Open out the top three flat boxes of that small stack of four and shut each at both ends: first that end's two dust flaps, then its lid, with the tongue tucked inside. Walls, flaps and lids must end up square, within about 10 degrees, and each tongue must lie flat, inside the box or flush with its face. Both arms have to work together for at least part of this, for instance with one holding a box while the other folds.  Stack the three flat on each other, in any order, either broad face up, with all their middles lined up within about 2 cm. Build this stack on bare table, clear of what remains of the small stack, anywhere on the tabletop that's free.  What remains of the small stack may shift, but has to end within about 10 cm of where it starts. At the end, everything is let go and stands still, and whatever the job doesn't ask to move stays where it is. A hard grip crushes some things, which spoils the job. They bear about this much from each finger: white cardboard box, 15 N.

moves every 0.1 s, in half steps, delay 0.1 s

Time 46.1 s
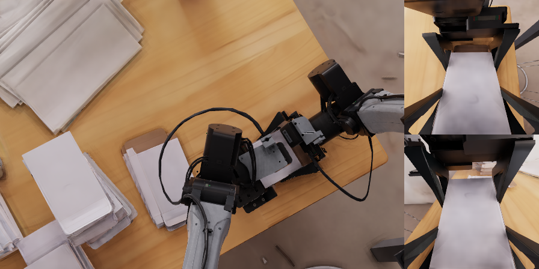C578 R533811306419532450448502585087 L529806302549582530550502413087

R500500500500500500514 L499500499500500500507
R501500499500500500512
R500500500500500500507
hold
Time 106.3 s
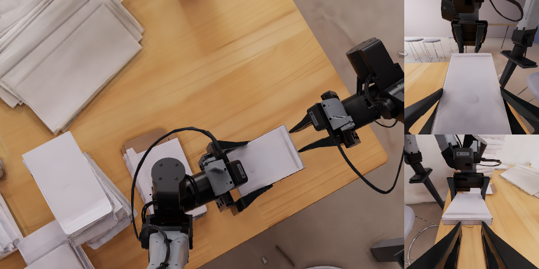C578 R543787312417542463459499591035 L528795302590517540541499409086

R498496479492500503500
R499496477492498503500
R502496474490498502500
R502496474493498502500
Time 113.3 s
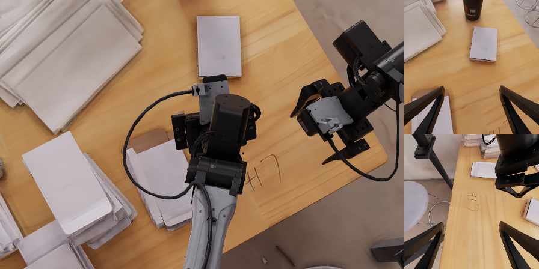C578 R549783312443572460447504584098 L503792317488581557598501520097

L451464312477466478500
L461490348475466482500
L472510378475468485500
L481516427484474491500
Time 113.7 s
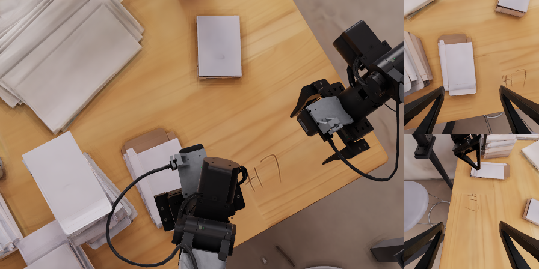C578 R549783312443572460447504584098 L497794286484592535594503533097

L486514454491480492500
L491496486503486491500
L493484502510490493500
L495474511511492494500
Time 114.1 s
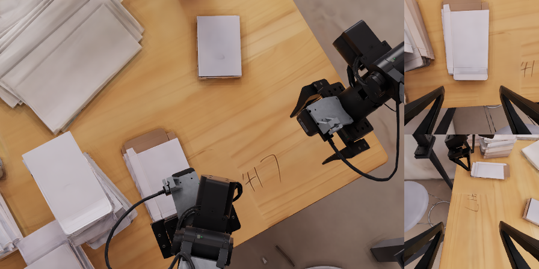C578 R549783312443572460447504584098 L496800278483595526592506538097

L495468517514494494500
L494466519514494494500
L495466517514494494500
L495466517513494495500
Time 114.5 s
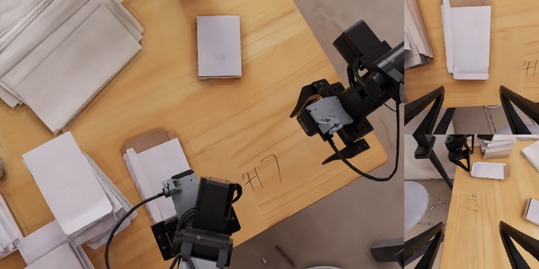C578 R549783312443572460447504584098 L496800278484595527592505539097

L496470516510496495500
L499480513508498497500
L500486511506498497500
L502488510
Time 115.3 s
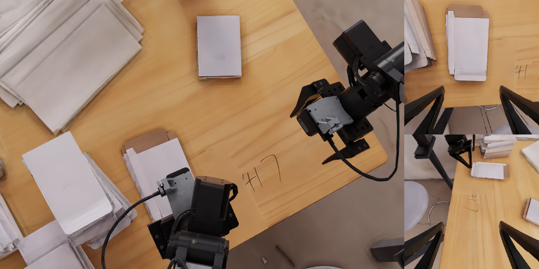C578 R549783312443572460447504584098 L496797280485594531591501541097

hold
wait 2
L494528500496504502500
L489554500492508503500
L486566498492508503500
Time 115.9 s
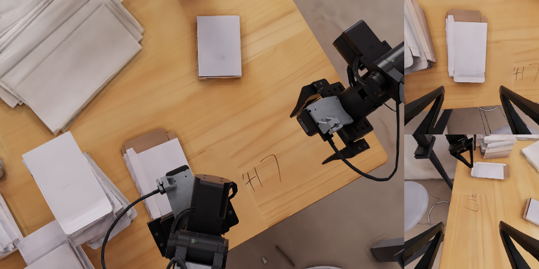C578 R549783312443572460447504584098 L495796283486593535591499541097

L487580485487508505500
L492574476486506503500
L495562476489506503500
L495552476489504503500
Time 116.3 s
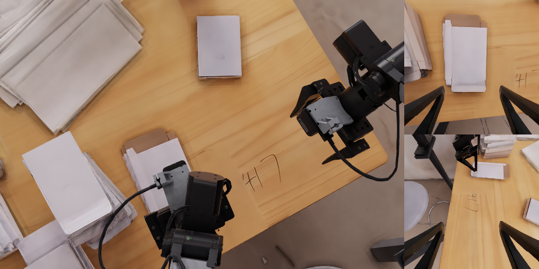C578 R549783312443572460447504584098 L494800285486592537592498540097

L496548472486504503500
L496546472486504503500
L498544473486504503500
L496544472486504503500
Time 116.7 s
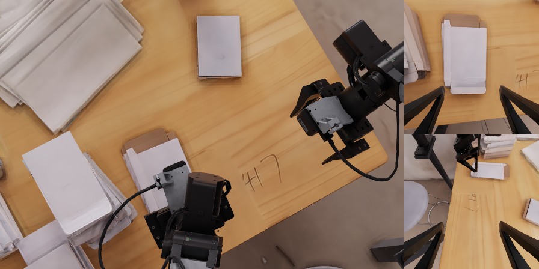C578 R549783312443572460447504584098 L494801285486592538592498540097

L496544472486504503500
L498536479487502502500
L500522489492502500500
L498508496
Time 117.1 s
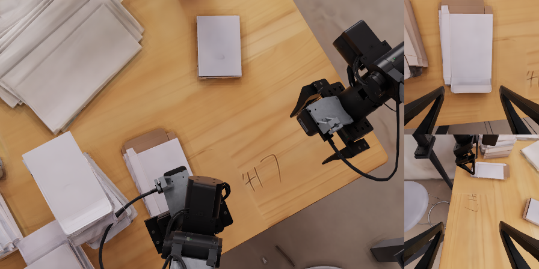C578 R549783312443572460447504584098 L494806282486594532592501539097

L500502497
hold
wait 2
L498514496499496501500
L500524494499494499500
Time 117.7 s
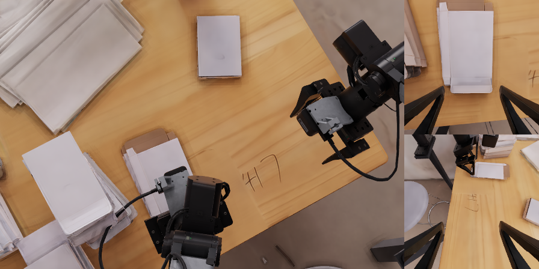C578 R549783312443572460447504584098 L493807282486594532592501538097

L498528496499494499500
L500524500
L500508506503498500500
L500498508504500501500
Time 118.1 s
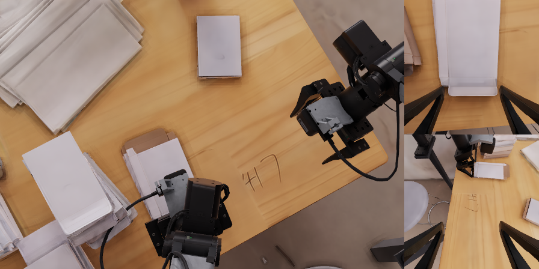C578 R549783312443572460447504584098 L493811280486594530592502539097

L500494508
L500494508
L500494506504500501495
L500494506504500501495
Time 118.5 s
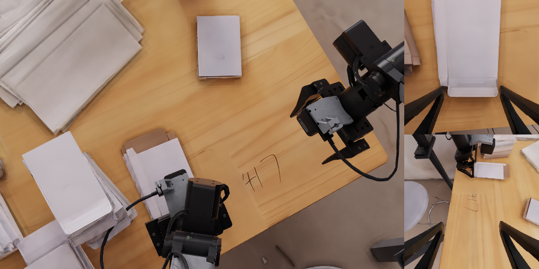C578 R549783312443572460447504584098 L493811281486594530592501539096

L500494506504500501495
L499494504503500500495
L500494503501500501495
L500494503501500501495
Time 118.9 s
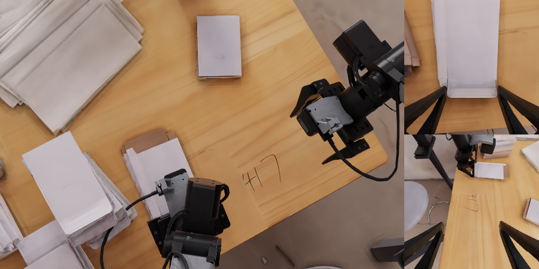C578 R549783312443572460447504584098 L493811281486594531592501539088

L500494503
L500494503
L499496504
L499496504
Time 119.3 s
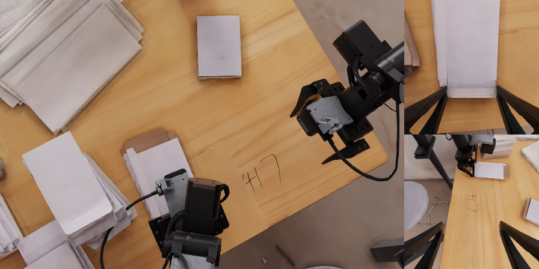C578 R549783312443572460447504584098 L493811281486594531592501539085

L500496503
L500496503501500501495
L500496503503500500495
L500496503501500499495
L500496503501500499495
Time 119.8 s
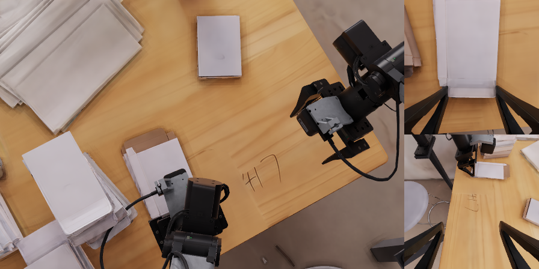C578 R549783312443572460447504584098 L493811281485594531592502539082

L501496501501500499495
L503496503501500499508
L501496501
L501496501
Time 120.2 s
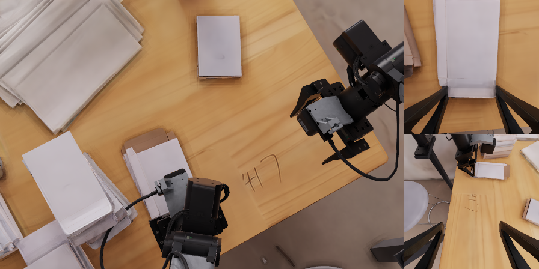C578 R548783312443572460447504584098 L493811281485594531592502539082

L501496501
L501496501
L501496501
L501496501
L501496501
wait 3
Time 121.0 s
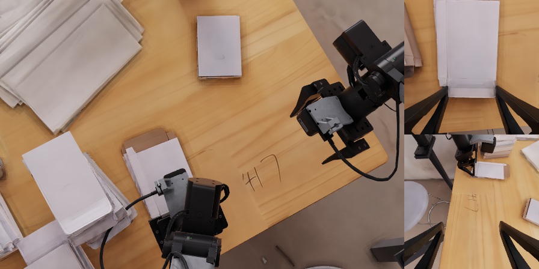C578 R548783312443572460447504584098 L493810281485594532592501539082

hold
R501500496 L507462512506506497500
R501498490501500501500 L511426524510510493500
R501502487504502501500 L531416534505540480500
R502506483506504503500 L545426542500568470500
R505512474504506501500 L569444543494594462500
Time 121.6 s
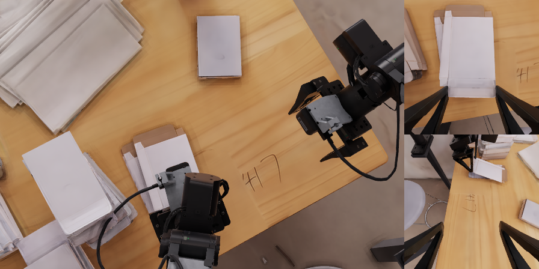C578 R548783313441572463447500585098 L495800284493594535595495531082

R502520469503506500500 L592450545496610455500
R494528462503506500500 L605464549497618451500
R490536461504506498500 L605480543497620448500
R489542462503508497500 L587496532500610450500
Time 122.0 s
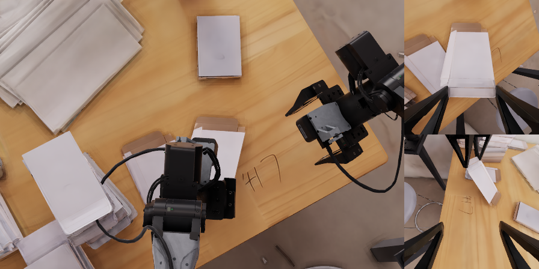C578 R545785311435570470449489586098 L508789291533592521593472477082

R486548465503510494500 L569504526504600452500
R488556466498510490500 L544510517506578459500
R488562469494508486500 L529512516510560466500
R494548478494508489500 L519518506508538477500
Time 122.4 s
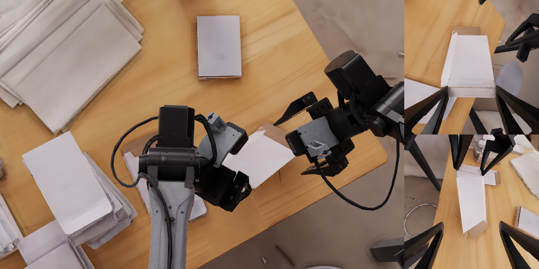C578 R540789308433569474451484586098 L515788294553585503572457446082

R498538484495506490500 L516524498502522486500
R507534484494506489500 L513524495497512492500
R509532484494504489500 L508526497493506493500
R512534484494504489500 L508526497493504493500
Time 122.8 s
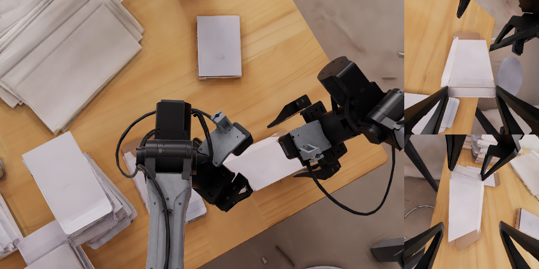C578 R538790308432569476453484587098 L516788294557582500563456436082

R514534485494502489500 L507526498493502493500
R514532485495502487500 L508526497491502495500
R514532485495502487500 L507526496491502495500
R512526487495502490500 L506522497493502496500
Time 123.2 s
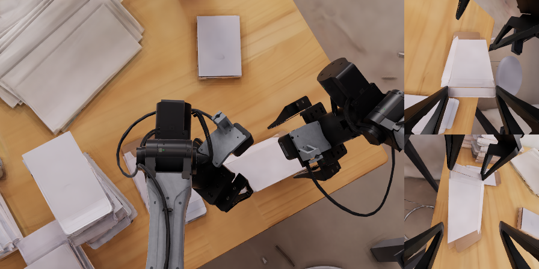C578 R538792307433570476453485587098 L516789294558581498562454436082

R508518491496502493500 L504514498
R504508496 L503504500
R501504499
hold
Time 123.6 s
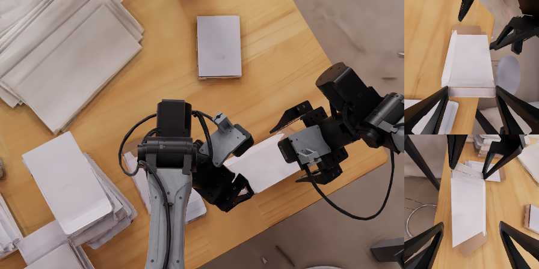C578 R539794306435571475454488588098 L517791293559580497561452436082

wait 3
R496516496501500499500
R490534496500500497500
R484550496
R482554499501502496500
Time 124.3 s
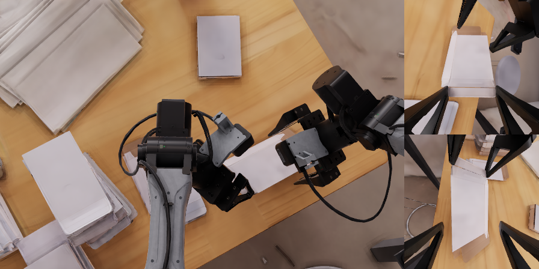C578 R538799305436572474453489588098 L517791294560580497561452436082

R480550501
R480546501
R479524516499500501500
R477502528496498504500
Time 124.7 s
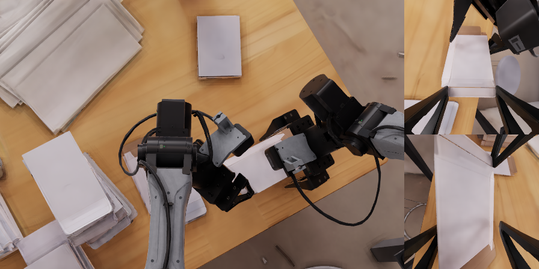C578 R536807305437573474453490588098 L517791294560580497561452436082

R475492529493494504500
R470482524492490506500
R475486515486488503500
R478490509484486502500
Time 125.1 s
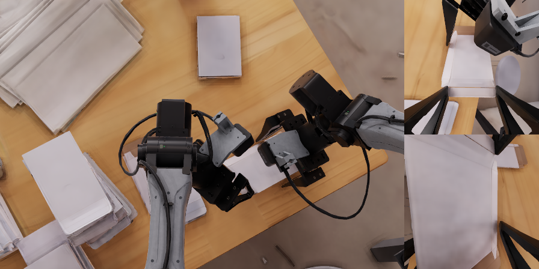C578 R534810305442575468451500587098 L517791294560580497561452436082

R480488509487488505500
R481484512490488507500
R485486505495492506500
R489494498500494506500
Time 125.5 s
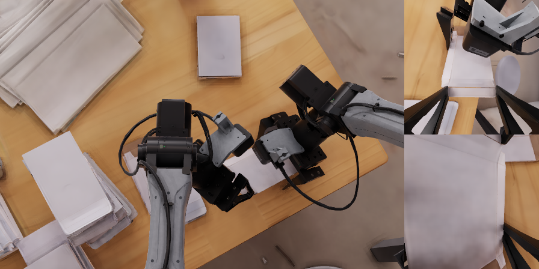C578 R534812304449574457447513584098 L517791294560580497561452436082

R489492498503496506495
R492492503503498506495
R493492502503496506495
R493492502502496507495
